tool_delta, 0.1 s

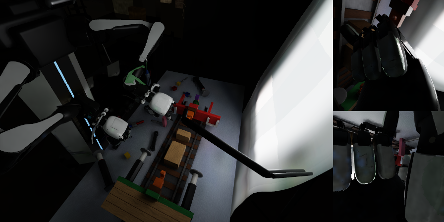R -230 638 420, 9 86 50, -93 -11 35, 30, tips 40 95 67, 40 41 73, 23 74 8, 39 72 -5, 53 72 -17. L -18 597 523, -2 98 -19, 91 -6 -40, 40, tips 30 -105 73, 31 -39 76, 20 -74 9, 32 -73 -5, 47 -73 -20. Camera 679, 0 73 68, 100 0 0

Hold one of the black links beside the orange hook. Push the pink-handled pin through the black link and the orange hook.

R502501510500499499506t500499500i500501500r500500500 L506501513499501500505t500500500i500499500l500500500
